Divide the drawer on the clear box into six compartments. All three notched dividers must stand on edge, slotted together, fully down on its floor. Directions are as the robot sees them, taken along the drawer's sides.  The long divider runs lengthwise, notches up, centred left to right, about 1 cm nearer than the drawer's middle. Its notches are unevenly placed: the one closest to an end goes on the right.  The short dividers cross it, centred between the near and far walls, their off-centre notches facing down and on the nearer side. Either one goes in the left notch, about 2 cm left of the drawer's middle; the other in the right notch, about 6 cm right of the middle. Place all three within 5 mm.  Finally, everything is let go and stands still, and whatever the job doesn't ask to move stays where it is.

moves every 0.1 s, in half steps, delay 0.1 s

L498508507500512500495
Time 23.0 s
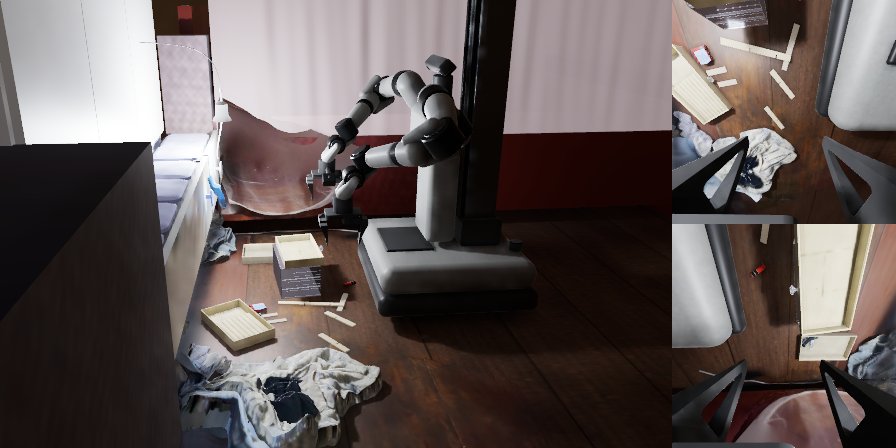C520 R492659751497600501401497490089e543572809 L505662657501600500599499512089e563574609

R502504501 L492516515500526500495
R502504501 L493530521500540500491
R502504501 L491538525500550500491
L487538528502554499491e473502514
L487538528500554500491e469504515
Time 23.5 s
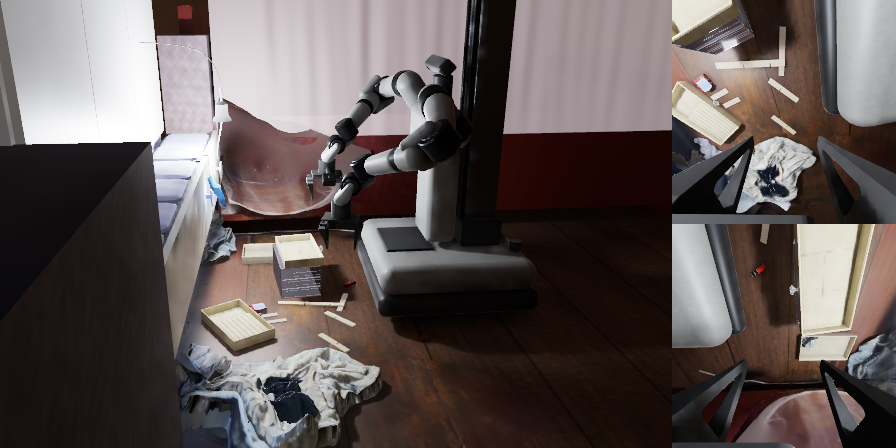C520 R492659751497600501401497490089e543572809 L504669662502600501597498476074e561576610

L479534529499554502491
L482536532501556502491
L490542530500556500491
L491544527499554498491
L492546531499554498491
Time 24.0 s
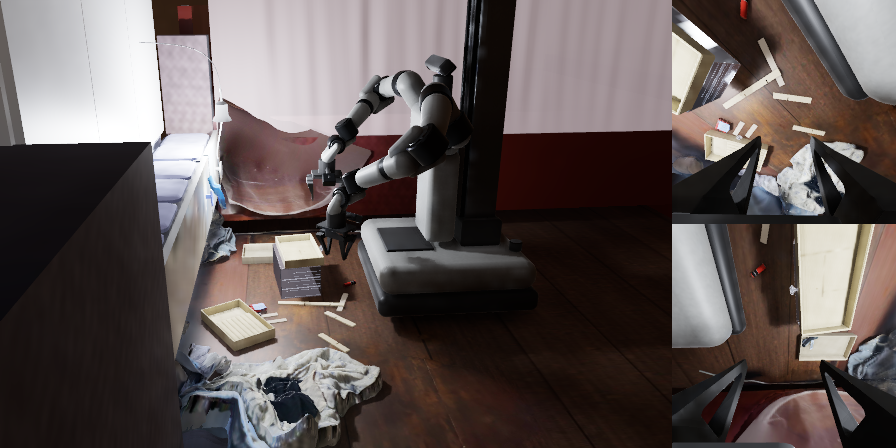C520 R492659751497600501401497490089e543572809 L500679669500600501575500434056e554580614

L490546532499556498491
L491546534502556499491
L489546534502554499491
L487548535502554499494
L485550537502554501500
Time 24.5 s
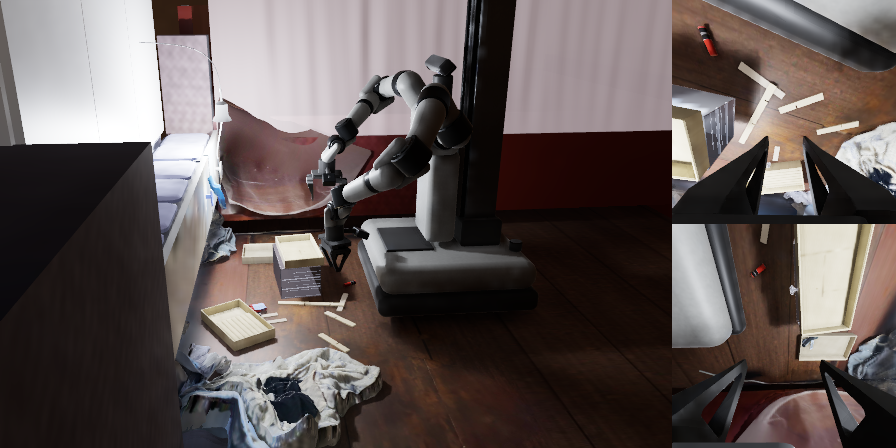C520 R492659751497600501401497490089e543572809 L499693675503600499530498405039e544590620

L484558538502554501500
L486568539502556499500
L487580537504546499500
L489586536504536501500
L496566524502520499500
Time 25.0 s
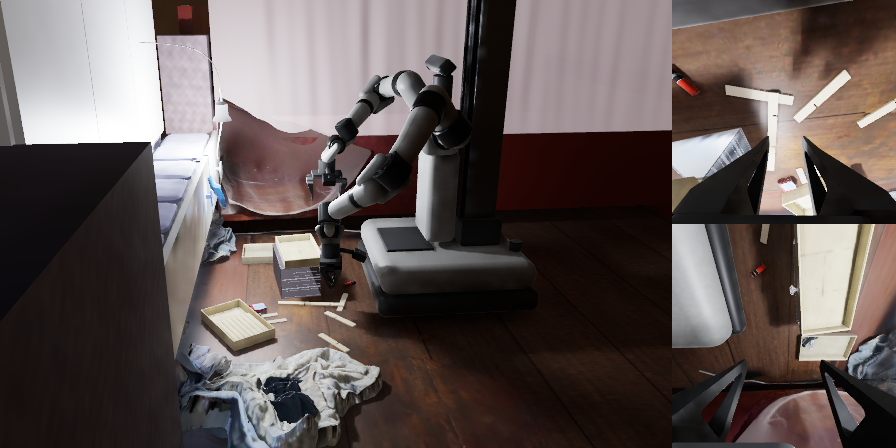C520 R492659751497600501401497490089e543572809 L496712681502600498492498400039e536601629

L501544518502508499500
L496518514
L491504507
L491496507
L491496505
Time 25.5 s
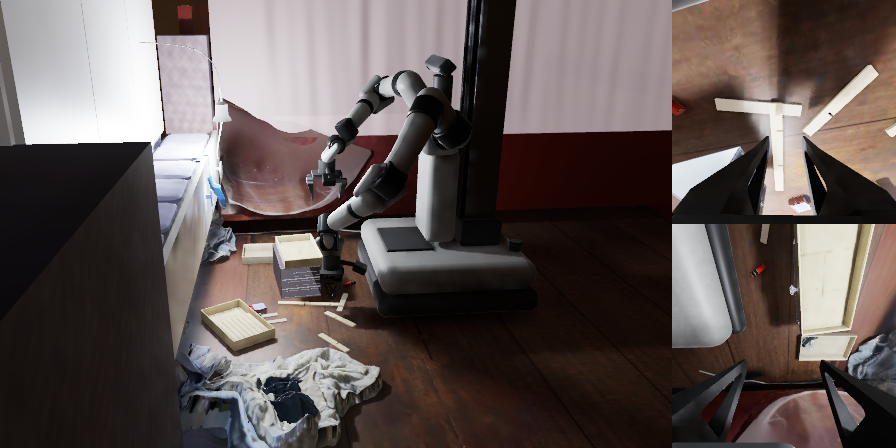C520 R492659751497600501401497490089e543572809 L497716682503600499490499401039e534606633

L495498504
L495498504
L495498504
L495498504
L495498504
L495498504
L496498501
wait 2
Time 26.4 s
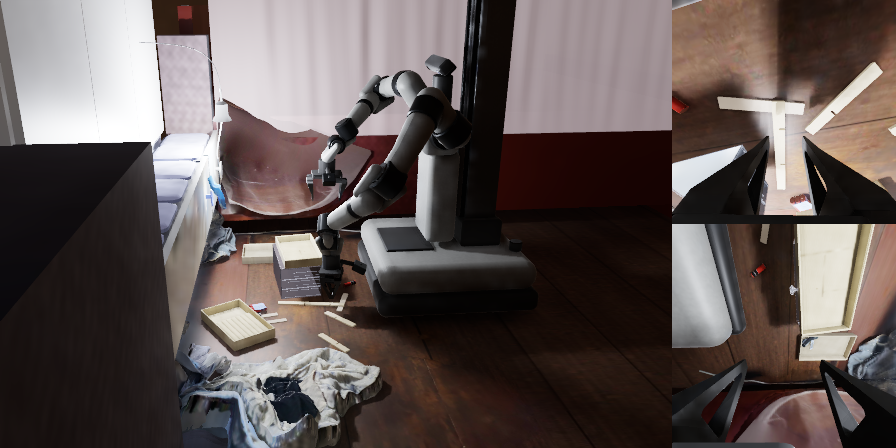C520 R492659751497600501401497490089e543572809 L497716683502600500489500401039e534607634

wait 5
L497510503
L496522507
L498526515
L508530521
L505528519
L500526516502500501500
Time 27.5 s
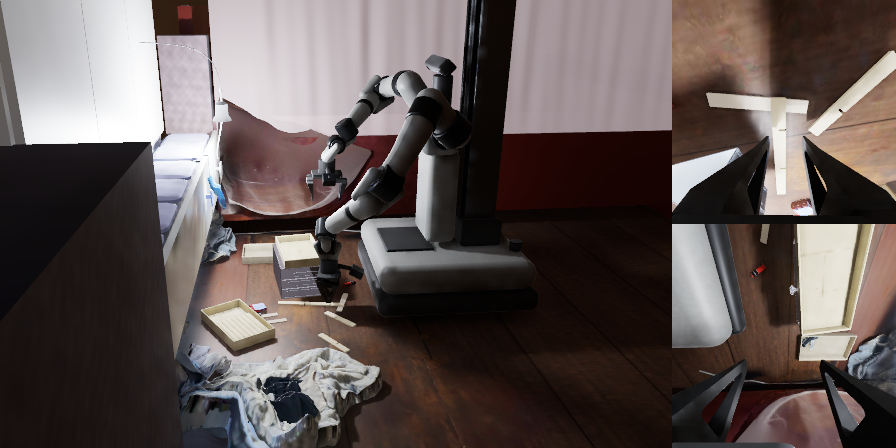C520 R492659751497600501401497490089e543572809 L495721684501600499490499401039e533610636

L502522514
L507520509
L504512505
L502504506
L502502508
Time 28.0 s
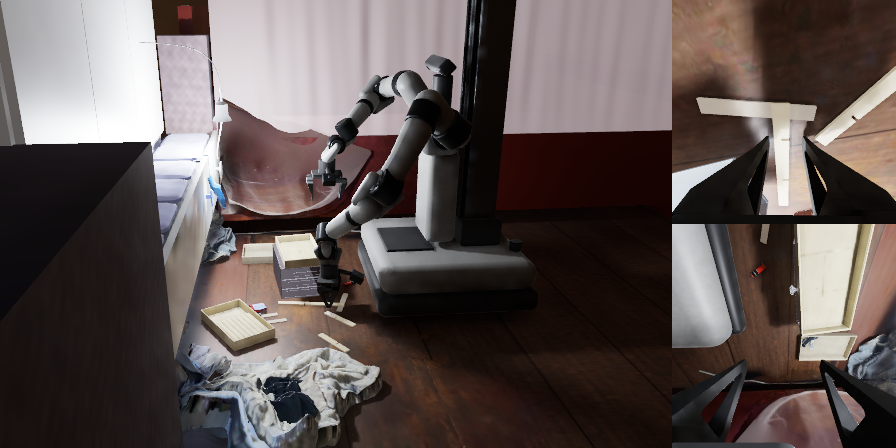C520 R492659751497600501401497490089e543572809 L495725684501600499489499401039e533613638

L502502508
L502502506
L504502505
L504502505
L504502505
L503502503
L504502505
L503502503
L503502503
L503502503
L503502503
L503506503500500500494
L501512504500500500494
L501508504500500500488
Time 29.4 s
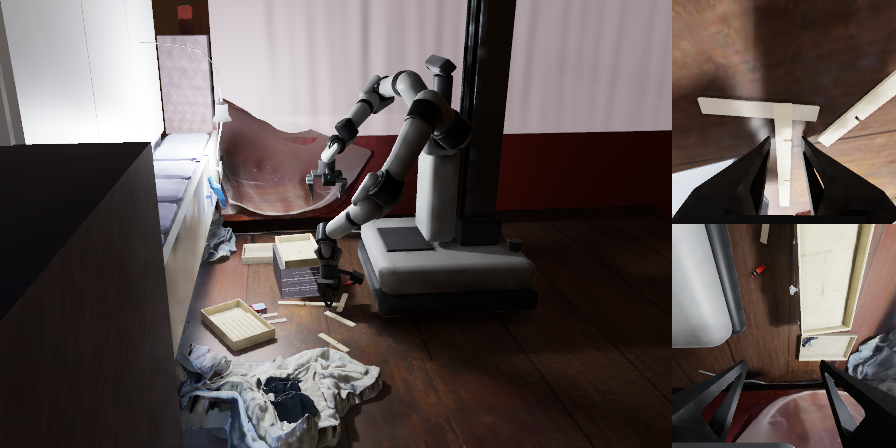C520 R492659751497600501401497490089e543572809 L495726685501600499489499401033e533613639

L501504502500500500488
L501500502500500500488
L501500502500500500488
L501500502500500500490
L500500500500500500490
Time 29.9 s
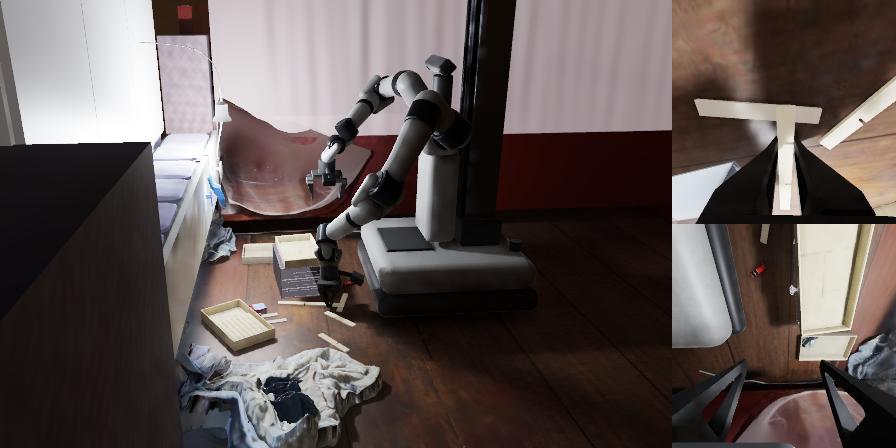C520 R492659751497600501401497490089e543572809 L495726685501600499489500401017e533614639

L500500500500500500494
L500500500500500500494
L501500502500500500494
L501500502500500500504
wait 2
L503488495
L504476493
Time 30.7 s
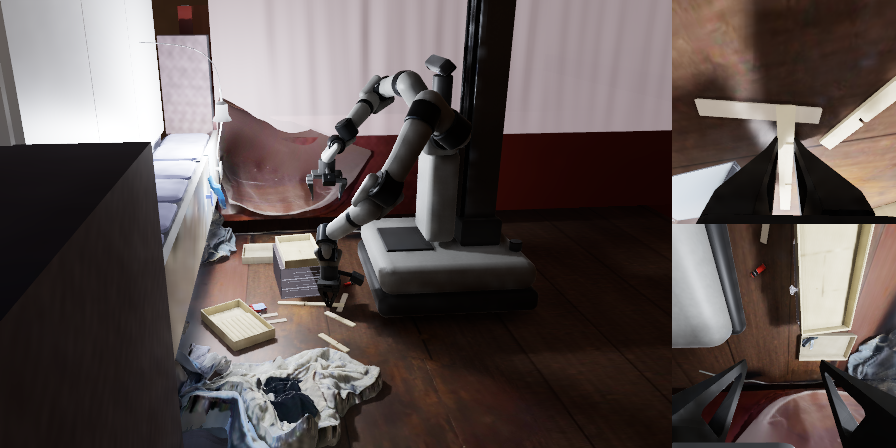C520 R492659751497600501401497490089e543572809 L495726686501600500489500401017e533612638

L504458486
L500448471498498499500
Re498482492 L497432468496488495500
Re497478490 L492418471497482490500
R493494498 L479398483498470486500
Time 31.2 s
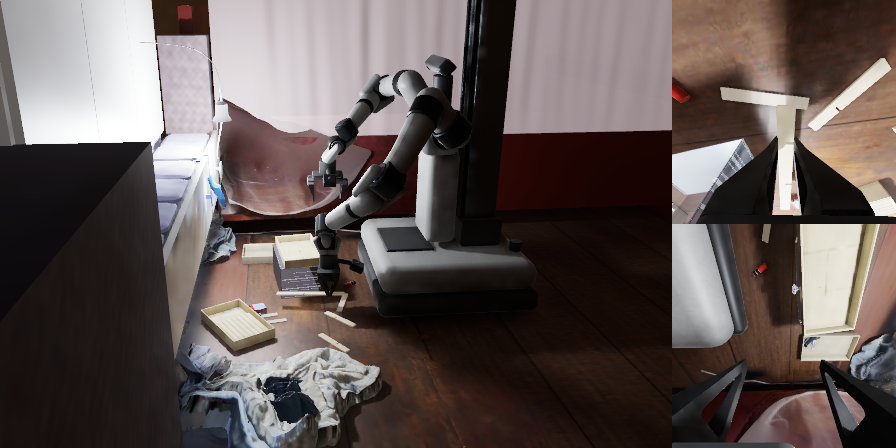C520 R494661752499600502400500491089e543571809 L495712683504600501497502400017e533604633

R488492495 L470388490499460482500
R495498497 L458396506501456481500
L461416515500454479500
R492498492502488506460e495484491 L466434528500454477500
R485498483503476510460e494478487 L469446529498454478500
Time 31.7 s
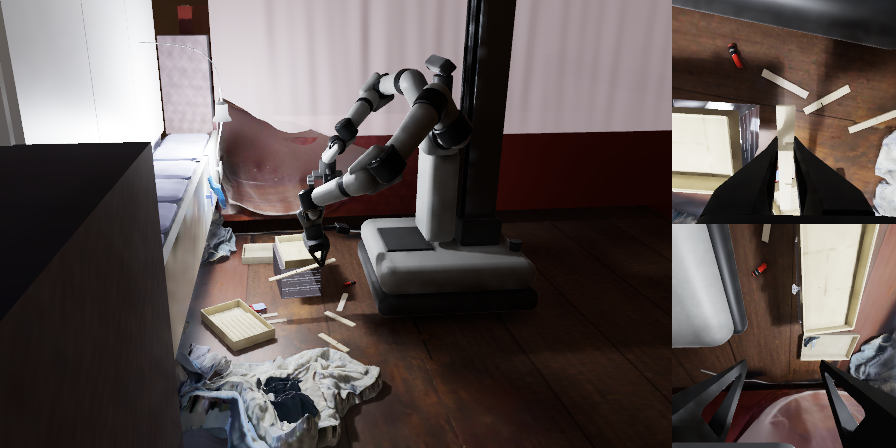C520 R492660751496600502401497486064e542569807 L487687687524597509541498409017e531594631

R474492472502462516460 L466448543500454477500
R464490467504452522463 L463448546502454477500
R468490465506450523478 L463452546502454479500
R473496464506450521493 L465456547502454479500
R470494459507450525500 L468456550502454477500
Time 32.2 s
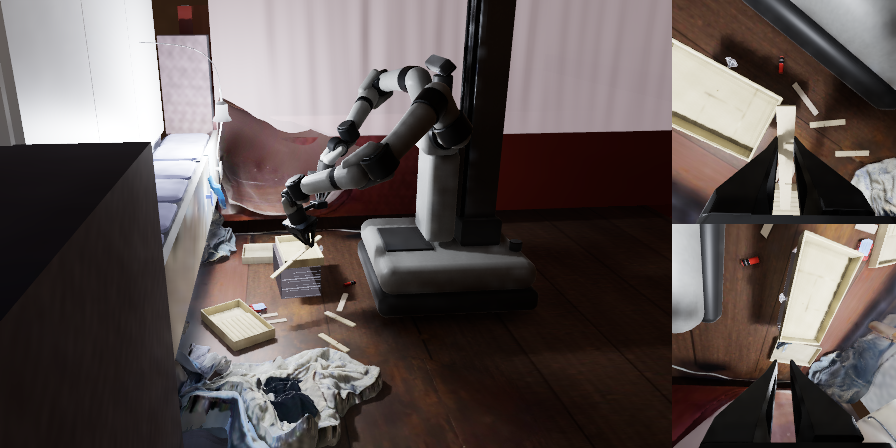C520 R485658742477597501418481446015e540566804 L477676699536590524575488434017e527594637

R468494459506452528500 L466456551502454477500
R471494450504454530500 L465456553502454477500
R469494448503458534500e477494475 L465458553502454477500
R474496437501468541500e465506470 L468458555502456477500
R472492429498476551500 L468458555502456477500e477482544
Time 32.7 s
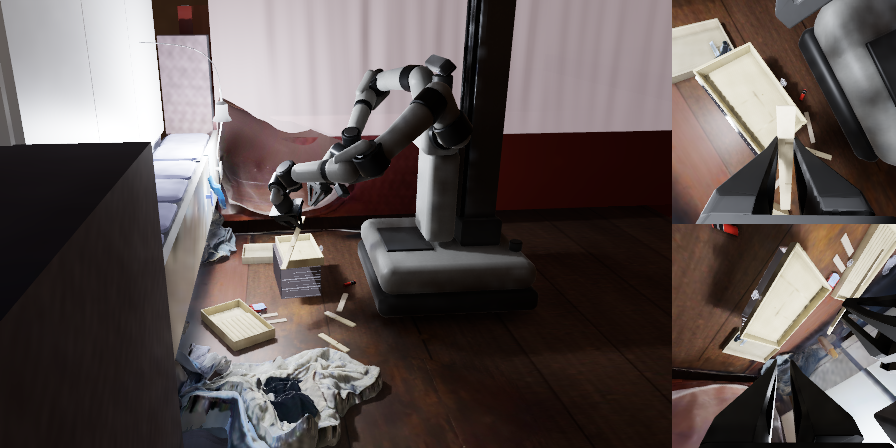C520 R477657729448585492451463421015e533570798 L469666711540581542591470471017e522594645

R484496428491496550500 L466456555502456479500e477480546
R500508434485514544500 L461454554503454481500
R507512436480522541500 L471464545504464484500
R511510435478524539500 L480476533501476489500
R506514438479526537500 L490488515500488494500
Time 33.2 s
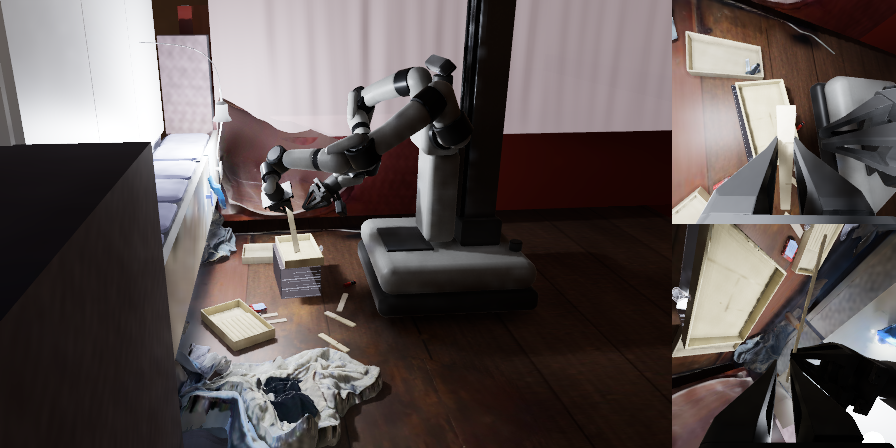C520 R474657716416554495461434436015e522588786 L462658721537575555590456499017e518592652

R497516437479526537500 L493492506
R492528463487516520500e526644482 L496496501
R483532490495514512500e529600500
R497540505501508498500e519550503 L498496501
R504516501 L498496501
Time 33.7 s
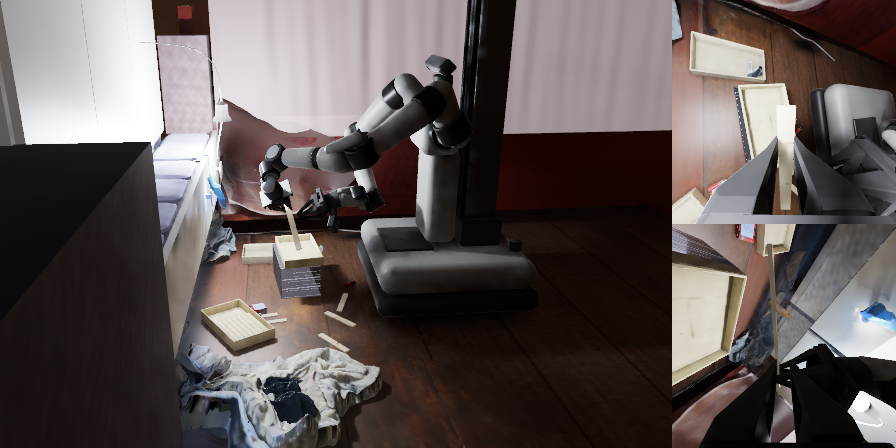C520 R471662710410544500464425444015e521609778 L462658722537575555590456500017e518592654

hold
L498496501
L498496501
hold
hold
hold
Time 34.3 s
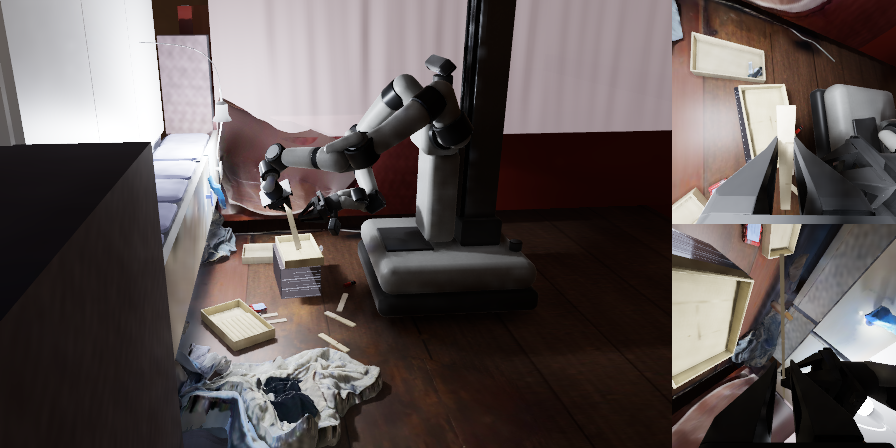C520 R471661709410543500464425444015e521611778 L461658722536575556590456500017e517592654

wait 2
R487508497502498499500
R474518497504498499500
R475518501e521530517
R486518502e526536518
R493520506
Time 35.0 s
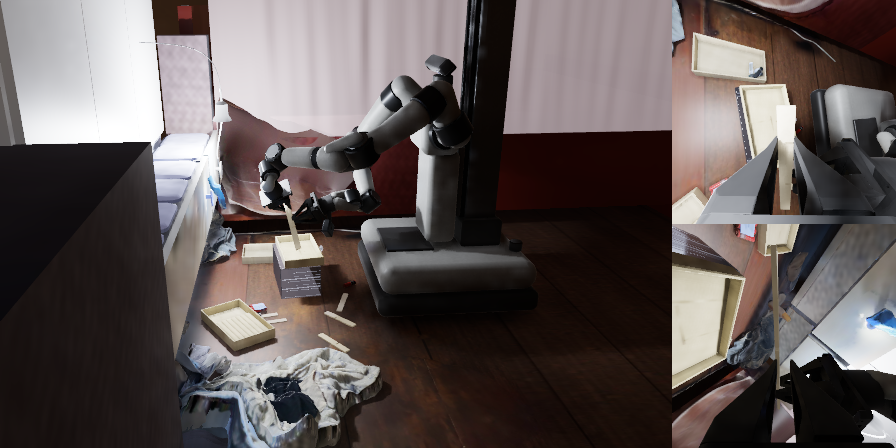C520 R466662708409542499466425443015e523613779 L461658722535575556590457501017e517592654

R491518505 L504500501
R493514506501500498494 L504500501
R496512507501502498494e510510506 L505500503
R498510509501502498492e508510506 L507498504
R498506509502502499494 L507498504
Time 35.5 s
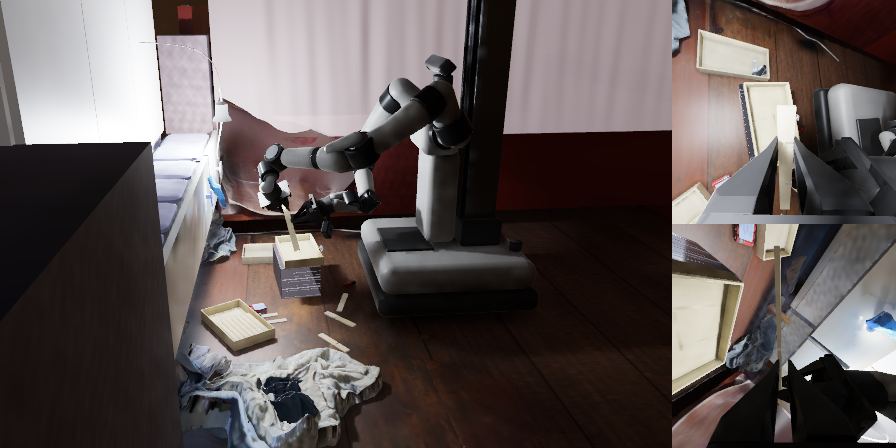C520 R465664707410543498466425444006e525617781 L460659720534576555590457503017e517591654

R498504507502502499495 L510498506
R497504505 L510498506
R497504505 L510498506
R497504505 L510498506
R497504505 L510498506
R497504505 L508498506
R497504503 L505496505
R497504503 L507496504
R497502505 L508498506
R495502505 L508498506
R497504505 L506496507
R497504505 L506496507
R497504503 L508498506
R497504505 L508498506
R497504505 L508498506
R497504505 L506496507
R497504505 L506496507
R497502503 L507498504
R504500505 L508498506
R512496505 L508498506
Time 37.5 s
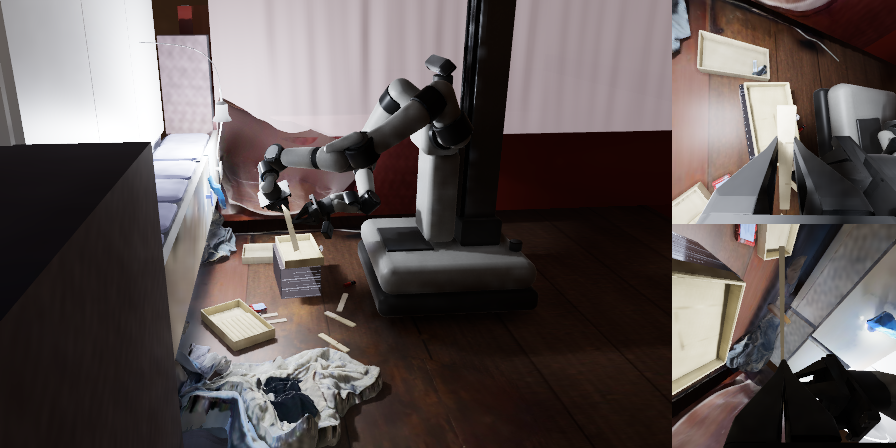C520 R465664708410543498466425443000e526617782 L460658720534576555590457502017e518591654

R518496503 L505498505
R519492501e511510509
R513496501502500499521e513512509
R511506501501500498521
R507508502501500496515
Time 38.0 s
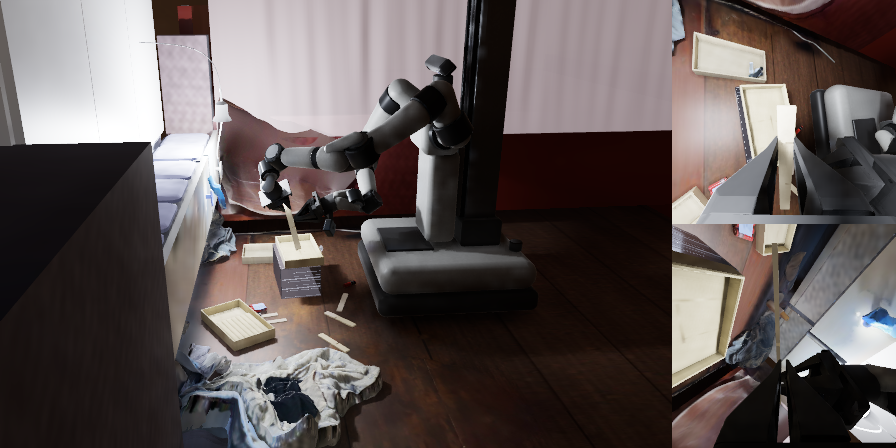C520 R467662709409542499466425443019e527617782 L461658721536574556590456501017e517591654

R504506501
R504504499 L497502497
R504504499
R504504499
R504504499
R504504499
R504504499
R504502499
R504502499
hold
R498504499
R492508500
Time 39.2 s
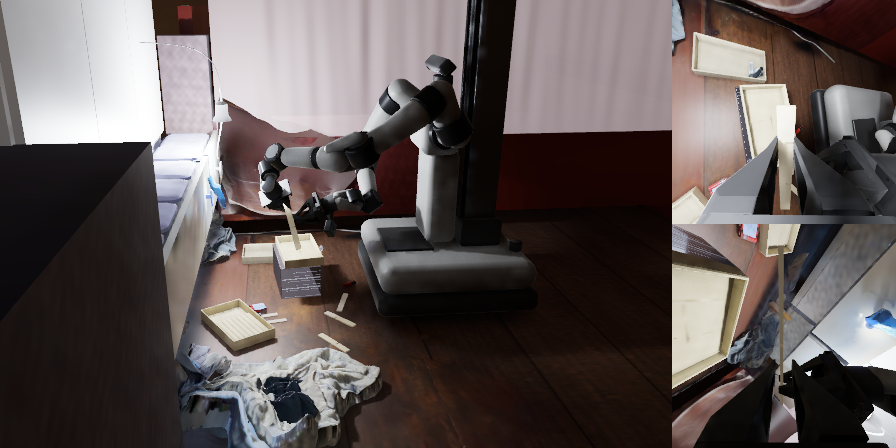C520 R468662709410543500465426442019e527618783 L461658721536574556590456501017e517591654

R489510499
R489508499
R491508496e511520501
R489510499502500501500e513522501
R498510501
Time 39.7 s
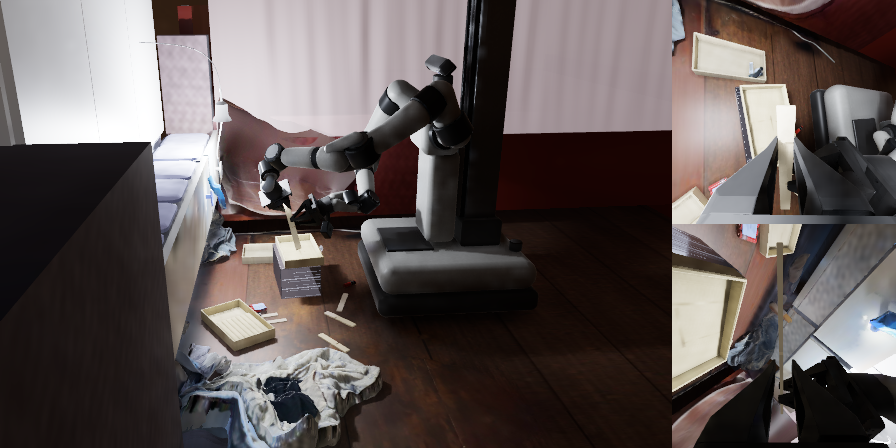C520 R464664709410544500464426443019e528619783 L461658721536574556590456501017e517591654

R502504499
hold
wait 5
R500500500500500500494
R500500500500500500494
R500500500500500500490
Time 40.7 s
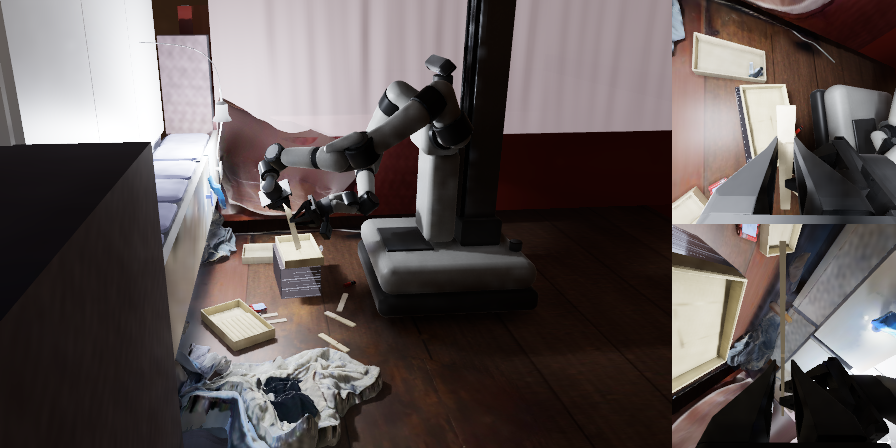C520 R465664709410543500465426443014e529621783 L461658721536574556590456501017e517591654

R500500500500500500492
R500500500500500500494
hold
hold
hold
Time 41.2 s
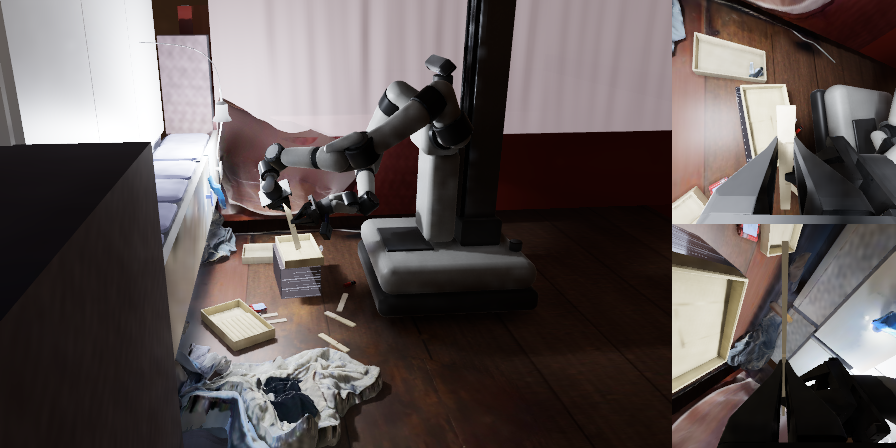C520 R465664709410543500465426442002e529621783 L461658721536575556590456501017e517591654

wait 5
L501500502500500500521
L501500502500500500521
L500500500500500500514
hold
hold
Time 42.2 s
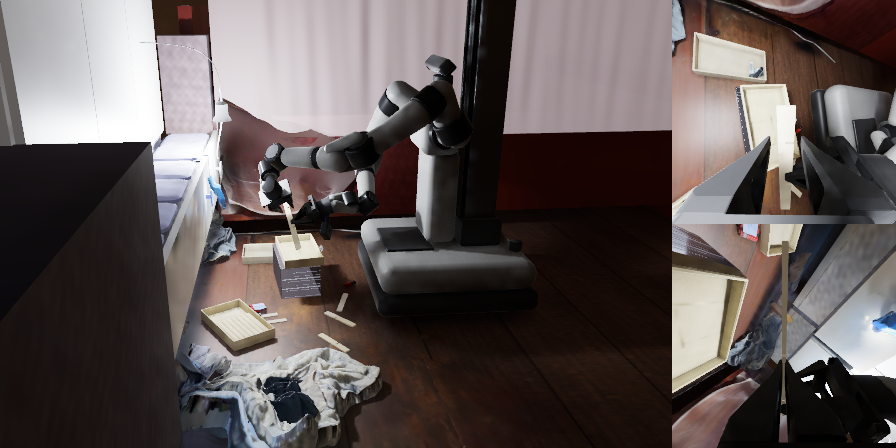C520 R465664709410543500465426442002e529621783 L461657721537574556590456500036e518589653

hold
L493486490
L486472479
L478448458
L471430440
R516496506498504492500 L473442433
R531492514497506482500 L484460444
R527500530494512464500 L494480472
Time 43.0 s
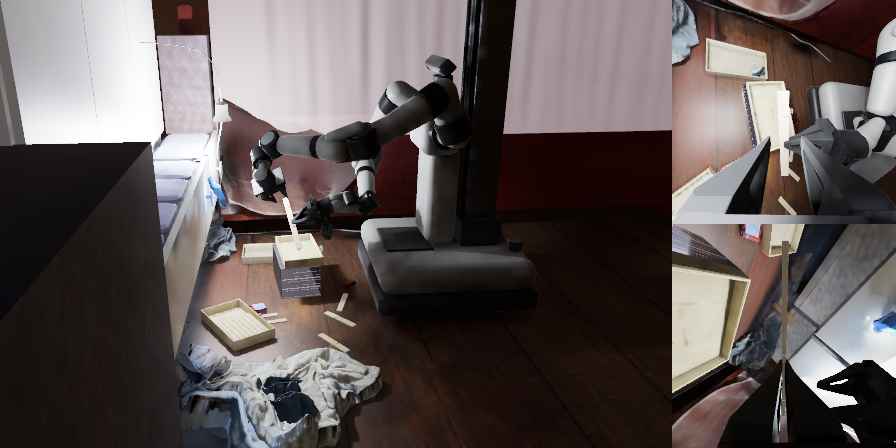C520 R469665710414552501457429444002e529618785 L456644710536575555590457500036e518584650

R507504546493518454500 L499494488
R498510552495520452500e506472538 L501496498e501484504
R499512548492518450500e510476535 Le500482506
R505520546492518448500 L497498497
R510522549494518448500 L496498499
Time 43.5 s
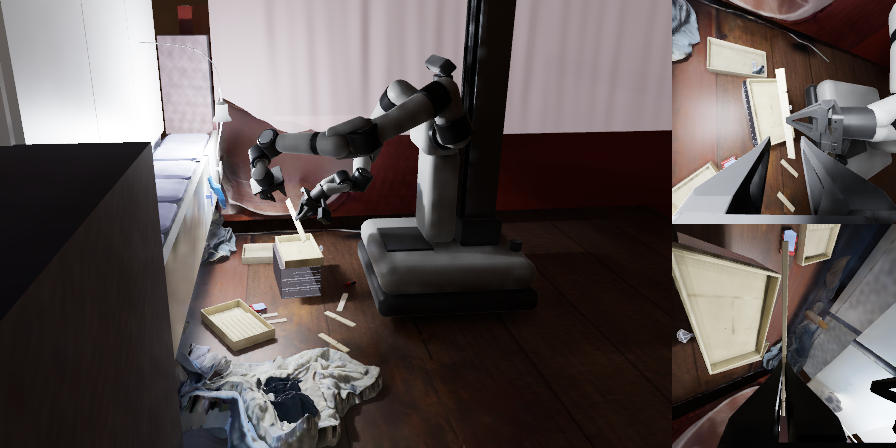C520 R468666720440580507426448457002e529613792 L456643709536574556590456500036e519581650

R511520547494516448500
R510518545492516448500
R510520545491518446500e494472514
R512522544493518446500e488468508
R503532539497514459500
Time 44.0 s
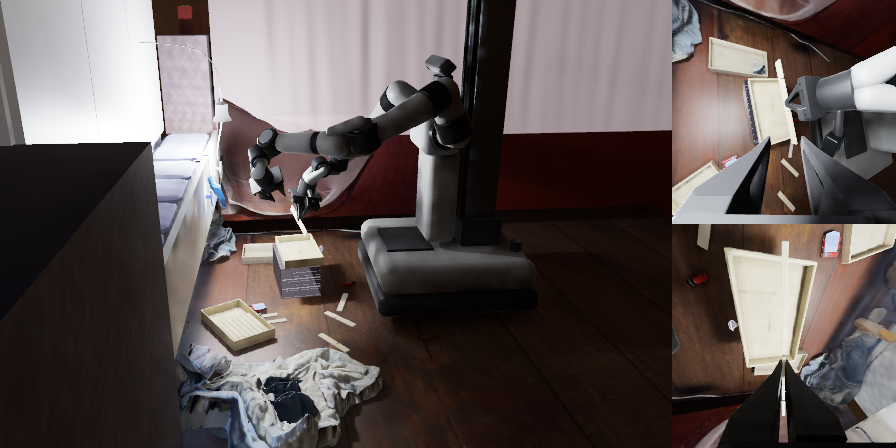C520 R471671729486599504405487472002e530609796 L456643709536574556590456501036e519581650

R498544530498512469500 Le500486506
R510556507497506480500 Le500484506
R514558492497502490500e491510484
R512540484e487498485 L499496504
R503516487
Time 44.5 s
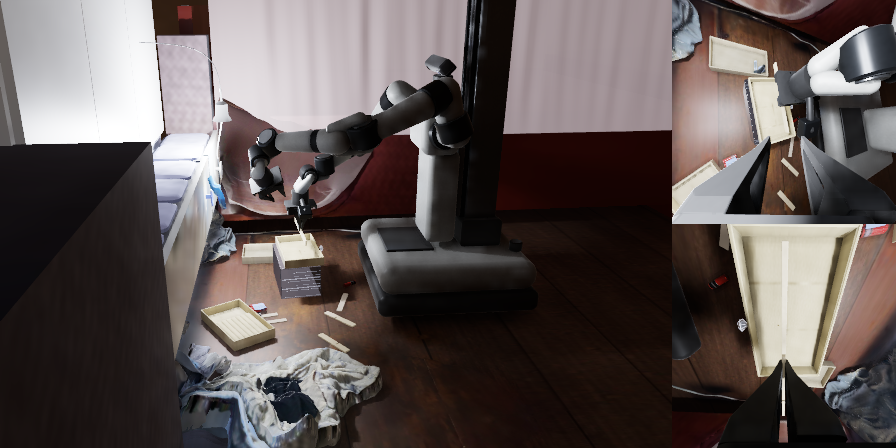C520 R473684733501600504403502476002e528610795 L456643708536575556590456501036e519579651

R490498494
R495498497
hold
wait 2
R499506496
R500512492
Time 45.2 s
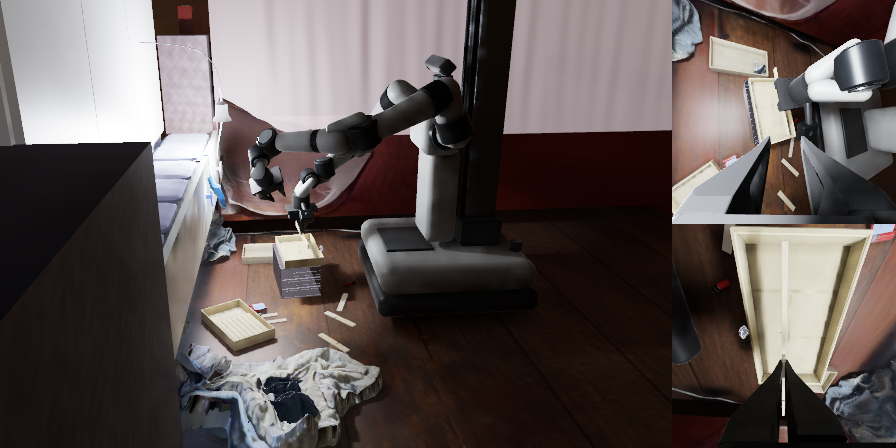C520 R471684732500600504403501476002e527610793 L456643708536575556590456501036e519579651

R501518489
R501518489501502502500
R504514493
R507510496
R504504501
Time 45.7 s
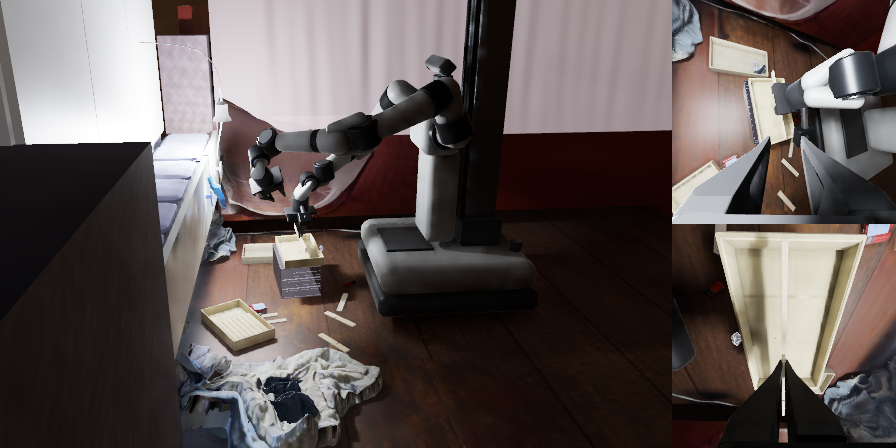C520 R470685730498600504403499477002e527612792 L456643708536575556590456501036e519579651

R502504501
R502504501
R502504501
R502504501
R502504501
R502502501
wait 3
R504504499
R506506498
R508508498
R507508496
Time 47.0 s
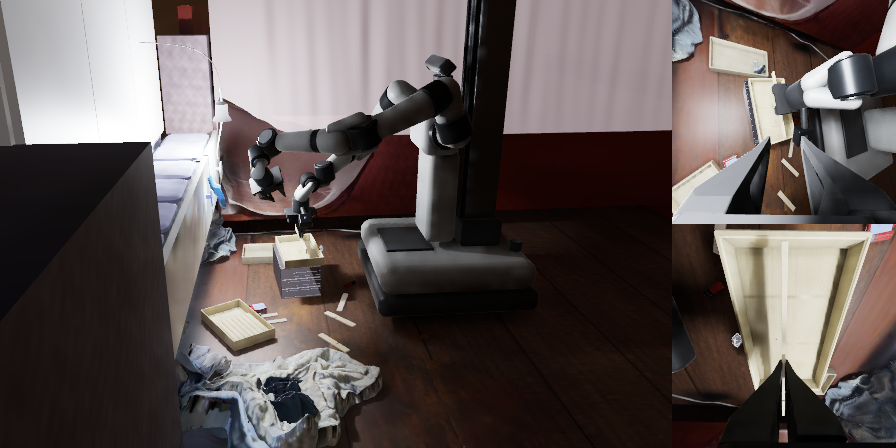C520 R471687731498600504403499477002e527612791 L456643708536575556590456501036e519579651

R507508496
R507508494
R505506496
R501502498
hold
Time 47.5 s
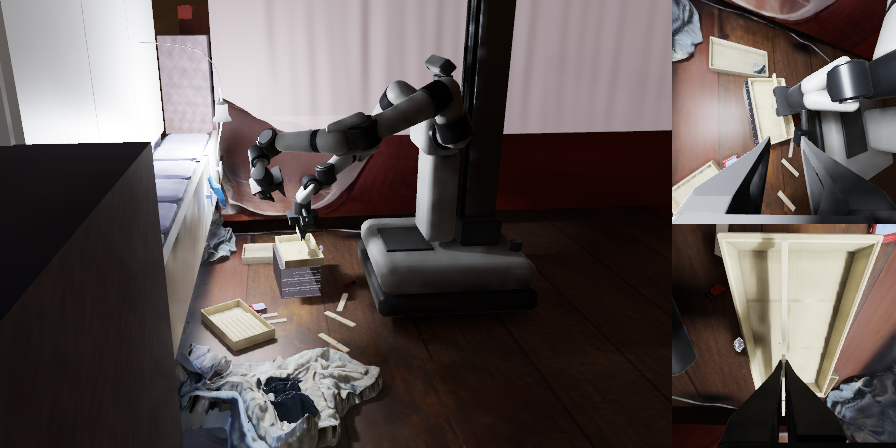C520 R472688730498600504403499477002e527613791 L456643708536575556590456501036e519579651

hold
R501504498
R503508495
R504510493
R504512493
R502510493
R503510495
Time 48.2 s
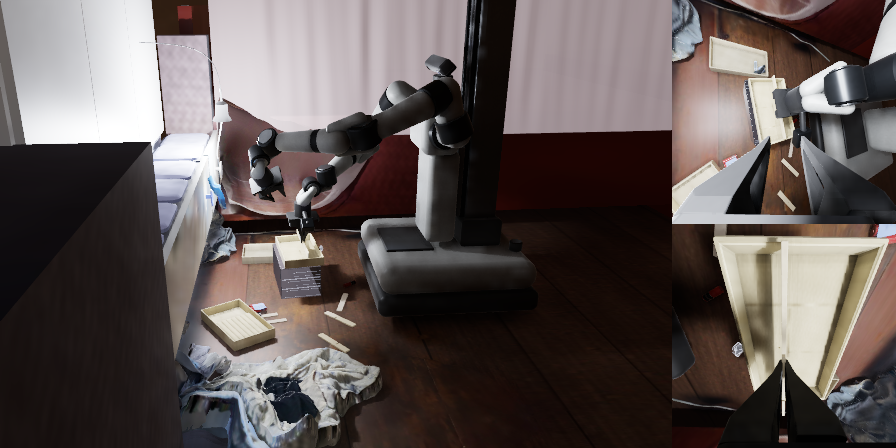C520 R472690729498600504403499477002e527614790 L456643708536575556590456501036e519579651

R503510495
R503512495
R503512497
R503514497
R504510499
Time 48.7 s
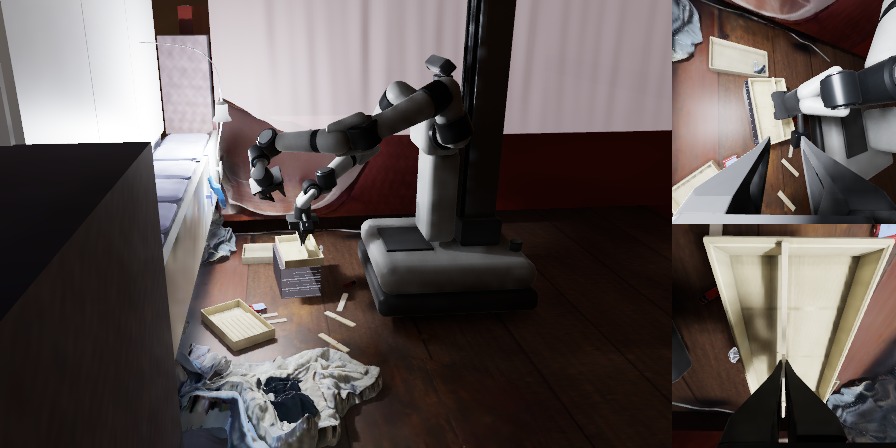C520 R472692728498600505402499478002e527616789 L456643708536575556590456501036e519579651

R501504498
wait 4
R502504499
R502506499500498500500
R502508499
R500508500
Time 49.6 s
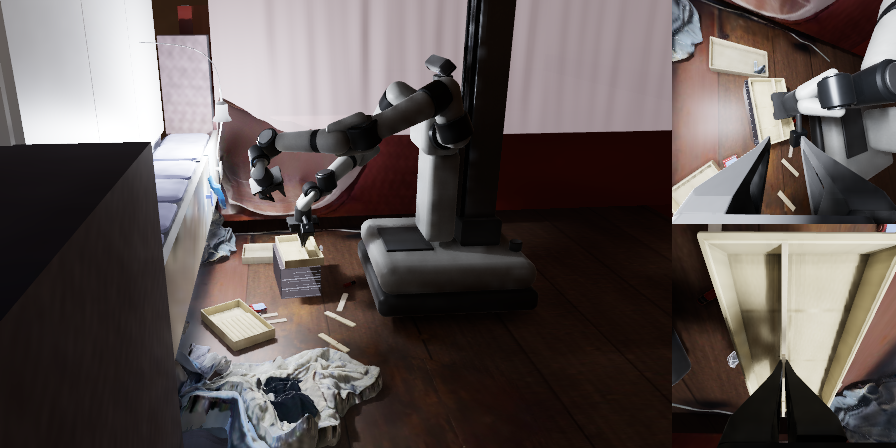C520 R472694729498600505403499478002e528616789 L456643708536575556590456501036e519579651

R501506498
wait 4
R500504500
R500506500
R502508499
R502510501
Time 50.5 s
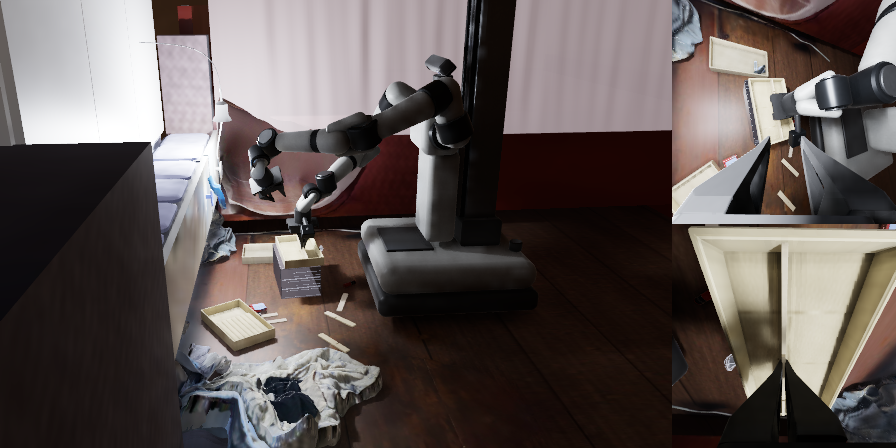C520 R472695728497600504403498477002e528617788 L456643708536575556590456501036e519579651

R502508501
R502504501
R502504501
R502504501
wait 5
R502500501
R504500501
R504500501
hold
hold
hold
hold
R504500501
R504498501
hold
hold
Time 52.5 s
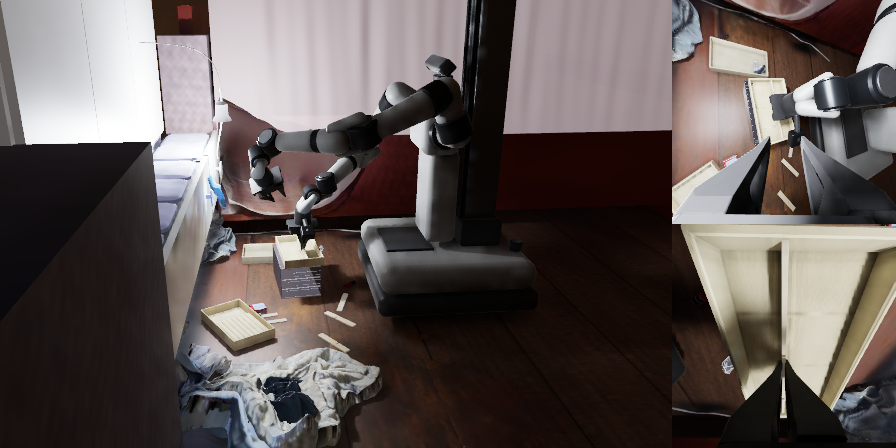C520 R472696728497600504403498477002e528618788 L456643708536575556590456501036e519579651

hold
hold
R502498499
R504498499
hold
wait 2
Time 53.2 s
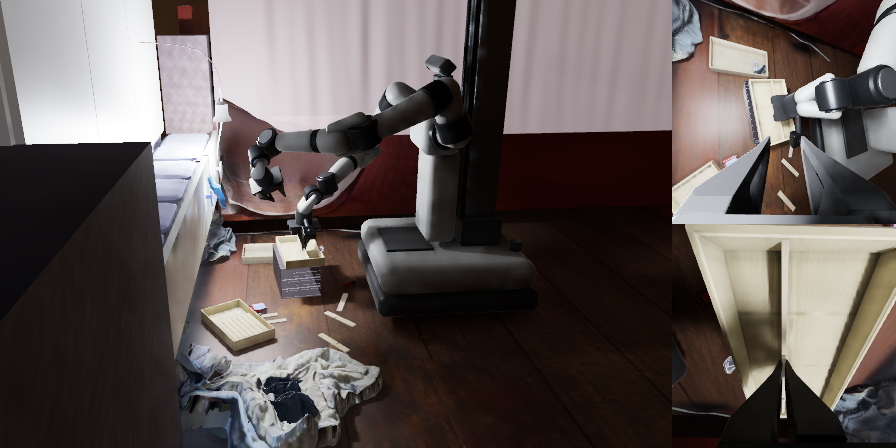C520 R473696728497600504403498476008e528617788 L456643708536575556590456501036e519579651

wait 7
R498500501500498500536
R498500501500498500536
R499500502500500500524
R499500502500500500505
hold
hold
